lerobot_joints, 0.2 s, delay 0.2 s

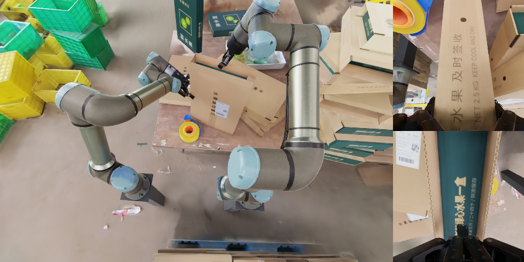R joints 90 -92 70 -76 -70 -67, 479 -98 793, 12 35 -93, -94 34 0, 1. L joints 69 -70 97 -120 -151 -272, 522 19 544, -29 -82 -50, 94 -34 0, 74. Camera -170 -31 1363, 47 3 -88, 7 -100 0
{"right_j1.pos": 90.3, "right_j2.pos": -92.3, "right_j3.pos": 69.9, "right_j4.pos": -76.2, "right_j5.pos": -69.7, "right_j6.pos": -67.2, "right_grip.pos": 1, "left_j1.pos": 68.5, "left_j2.pos": -69.7, "left_j3.pos": 96.9, "left_j4.pos": -119.7, "left_j5.pos": -150.6, "left_j6.pos": -272.1, "left_grip.pos": 85}

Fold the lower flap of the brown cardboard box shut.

{"right_j1.pos": 93.0, "right_j2.pos": -90.2, "right_j3.pos": 67.4, "right_j4.pos": -76.9, "right_j5.pos": -70.1, "right_j6.pos": -64.4, "right_grip.pos": 0, "left_j1.pos": 68.5, "left_j2.pos": -69.7, "left_j3.pos": 96.9, "left_j4.pos": -119.7, "left_j5.pos": -150.6, "left_j6.pos": -272.1, "left_grip.pos": 39}
